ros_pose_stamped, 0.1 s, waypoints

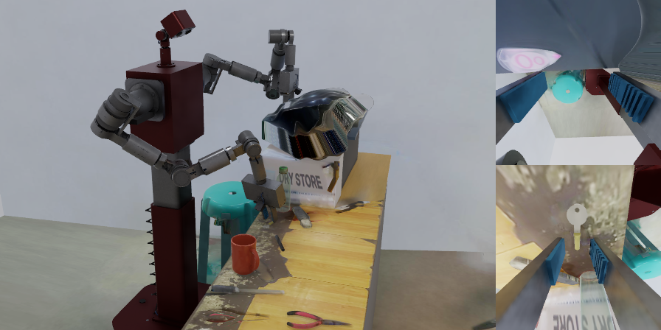R 434 -85 32, 10 33 -94, -96 29 0, 31. L 360 388 312, 0 -3 -100, 0 -100 3, 74. Camera 947 -1740 862, -32 88 -34, 94 34 0
right_pose: {position: {x: 0.4340, y: -0.0848, z: 0.0320}, orientation: {x: -0.585, y: 0.792, z: 0.104, w: 0.141}}
right_gripper: {position: 0.0311}
left_pose: {position: {x: 0.3600, y: 0.3880, z: 0.3116}, orientation: {x: 1.000, y: -0.002, z: 0.001, w: 0.017}}
left_gripper: {position: 0.0740}

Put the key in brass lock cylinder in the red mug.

right_pose: {position: {x: 0.4345, y: -0.0860, z: 0.0282}, orientation: {x: -0.587, y: 0.790, z: 0.102, w: 0.144}}
right_gripper: {position: 0.0306}
left_pose: {position: {x: 0.3602, y: 0.3879, z: 0.3116}, orientation: {x: 1.000, y: -0.002, z: 0.002, w: 0.017}}
